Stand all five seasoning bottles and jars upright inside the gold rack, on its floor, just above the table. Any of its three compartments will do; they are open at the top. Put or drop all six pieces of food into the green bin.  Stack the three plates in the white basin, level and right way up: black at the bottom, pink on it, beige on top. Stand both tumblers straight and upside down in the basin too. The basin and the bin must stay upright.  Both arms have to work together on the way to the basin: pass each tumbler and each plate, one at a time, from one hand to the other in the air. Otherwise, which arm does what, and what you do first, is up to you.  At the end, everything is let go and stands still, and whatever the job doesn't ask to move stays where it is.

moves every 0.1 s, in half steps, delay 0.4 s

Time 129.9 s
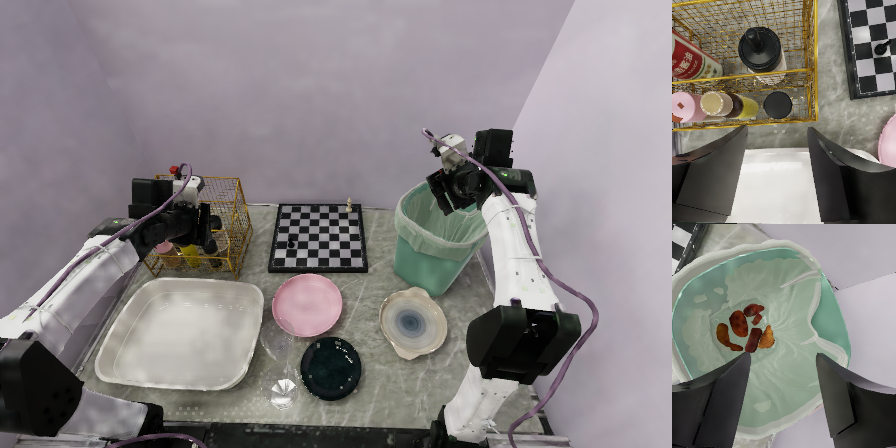C546 R576622392488563577587470538064 L422643387502562578599509491057

R470502387481504540489
R468508384481504540489
R465518383478502541492
R460532386477500543492
R458538391477498543492
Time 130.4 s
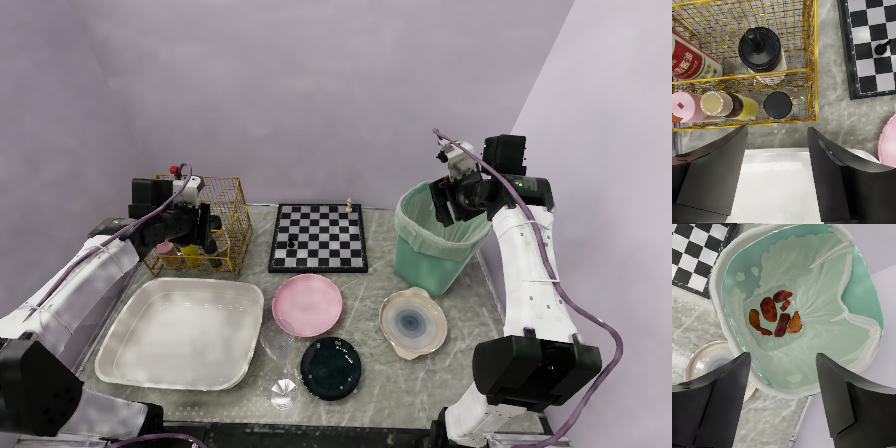C546 R572619377479564574591485538062 L422643387502562578599509491057

R457544395477498543494
R453550405478496541493
R452558410478496541493
R452562417478496541495
R449566424478496541493
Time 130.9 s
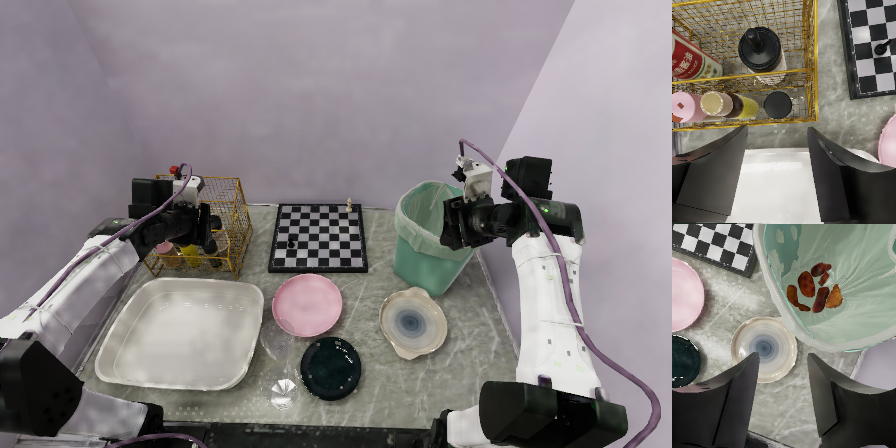C546 R567623358467566567592508537046 L422643387502562578599509491057

R448568433478496541494
R449568439479494539495
R448568447481494540494
R450566454481494538494
R450564458483496539500
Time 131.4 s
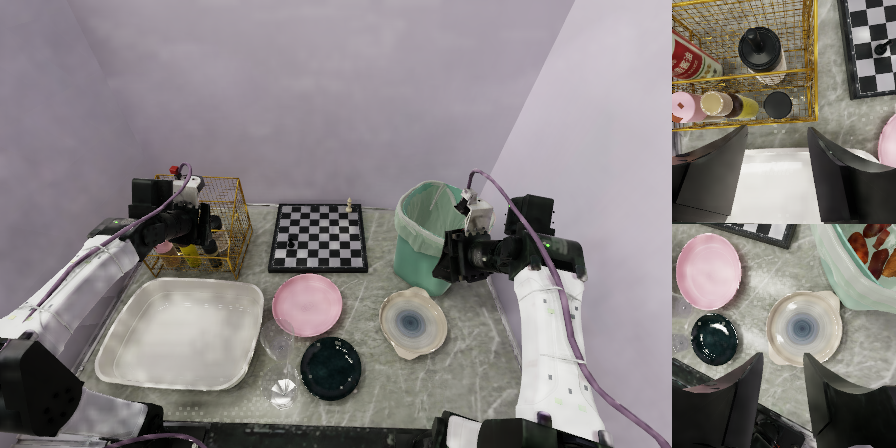C546 R560635344453566558588531536035 L422643387502562578599509491057

R449564462481496538500
R448564466481496538500
R447562468482496536500
R444562471480494536500
R442564472480494536500
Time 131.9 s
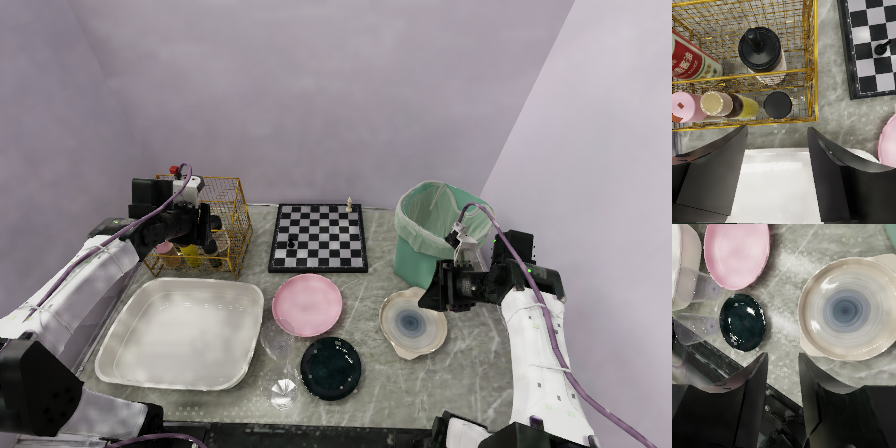C546 R553649335439564548579552532029 L422643387502562578599509491057

R441560474480494536500
R440566476475494536500
R440566478473496537500
R441562481475496536500
R441556481476496534500
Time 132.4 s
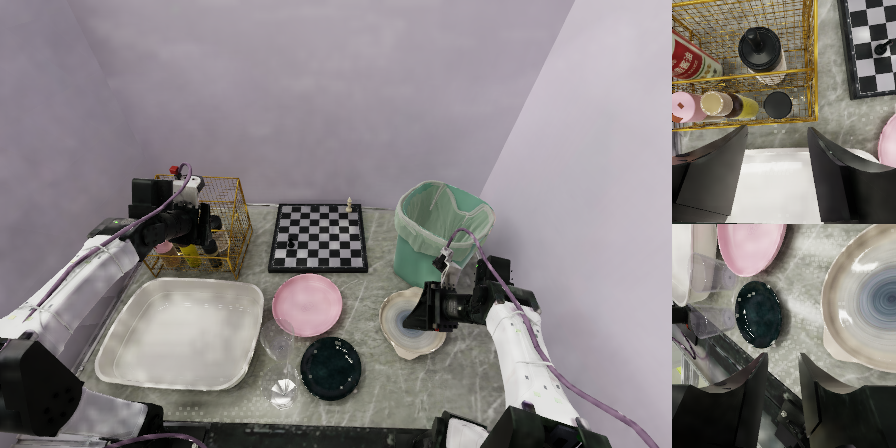C546 R545663329428558538569568526029 L422643387502562578599509491057

R446544486479498531500
R451534490482498530500
R457526490485500527500
R463518490486500523500
R466512487489500520500
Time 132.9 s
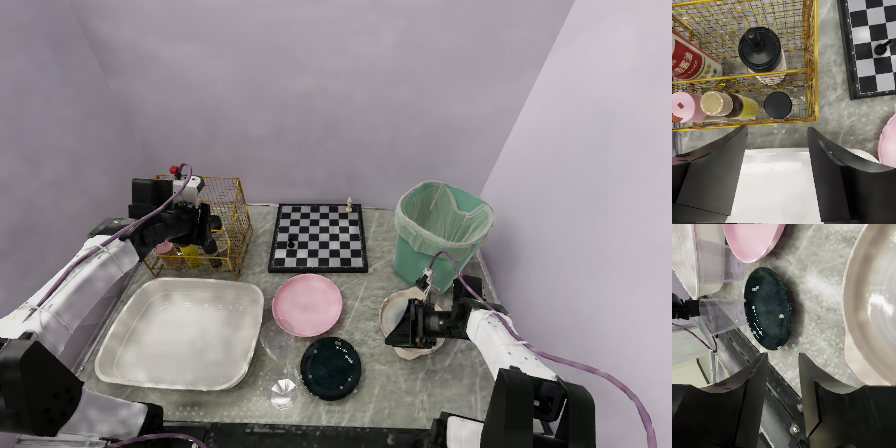C546 R536677326419552528557581516029 L422643387502562578599509491057

R470508488491498516500
R473508485491498514500
R474508483492498512500
R475510481492500510500
R475510481491500510500
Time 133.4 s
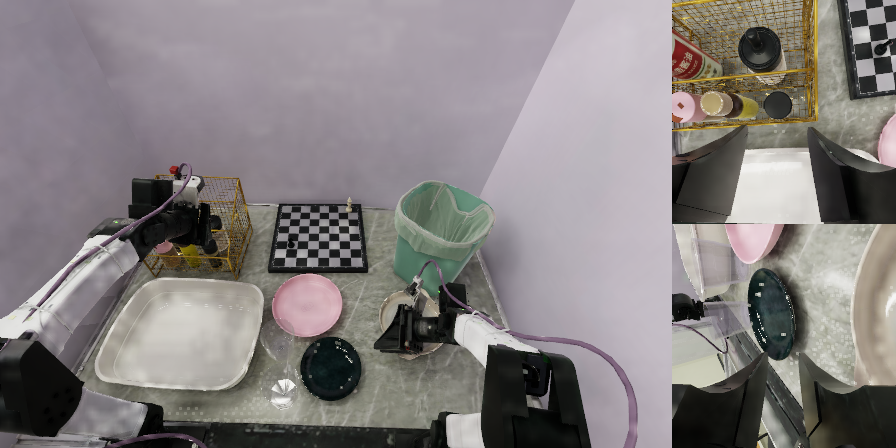C546 R531682326415547526551585513029 L422643387502562578599509491057

R480506483492500510500
R487500487493500508500
R492500487491500508500
R491500482491498508500
R491500482491498508500
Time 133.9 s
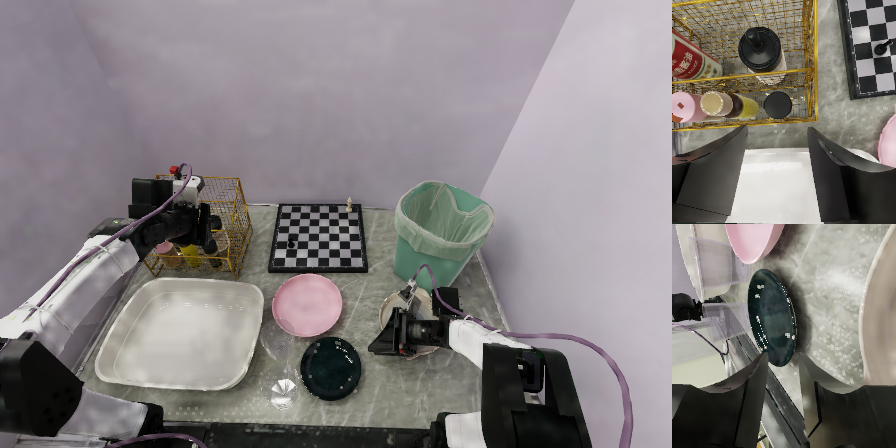C546 R528684325414545525549586513029 L422643387502562578599509491057

R491500482491498508500
R492500480489498507500
R492500480489498507500
R492500480489498507500
R492500480489498507500
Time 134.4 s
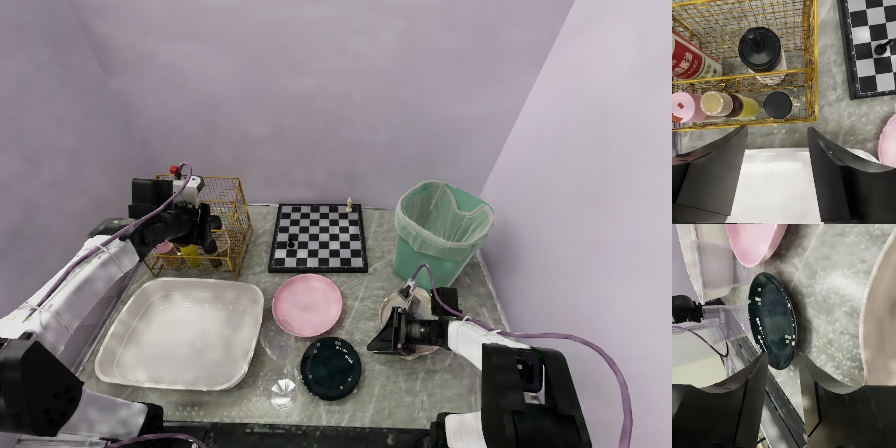C546 R528684326414545526549586513029 L422643387502562578599509491057

R492500480489498507500
R492500480489498507500
R492500480489498507500
R492500480492498506500
R495500484492500504500
R497500491
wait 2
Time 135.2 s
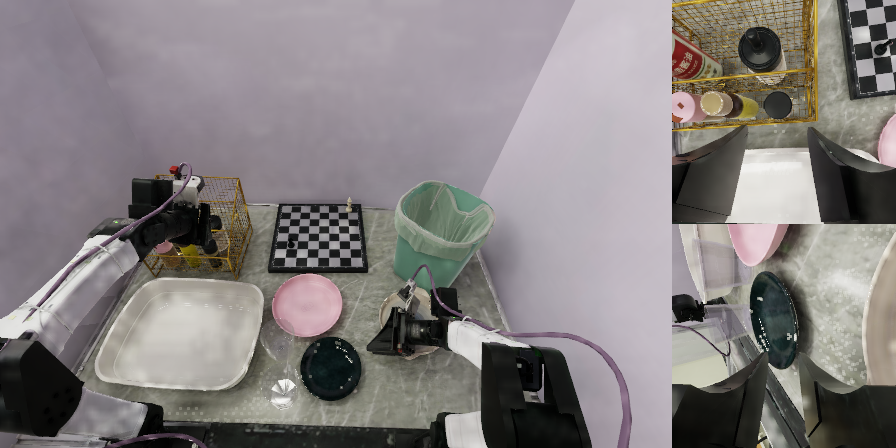C546 R527684325413544525547587512029 L422643387502562578599509491057

hold
R493522496
R485544493498500499500
R475554492
R468550502503500499500
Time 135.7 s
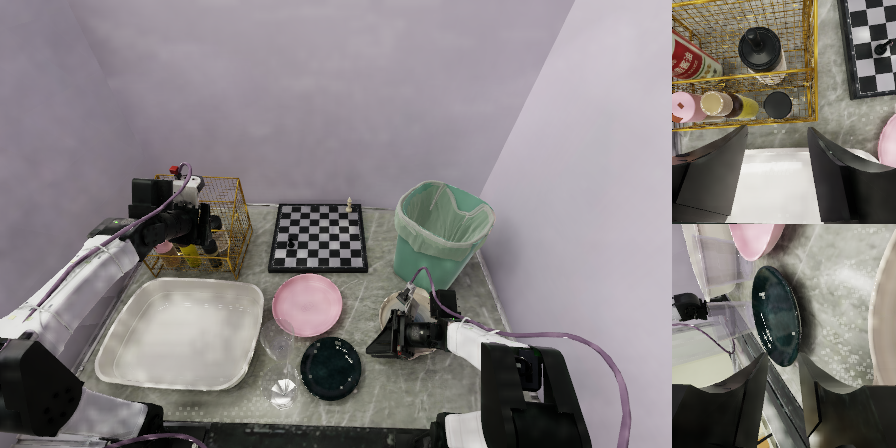C546 R527684324413544524547588509029 L422643387502562578599509491057

R468530515511502497500
R473518525514504496500
R482510530515508494500
R486508529513508494500
R491508527511508493500
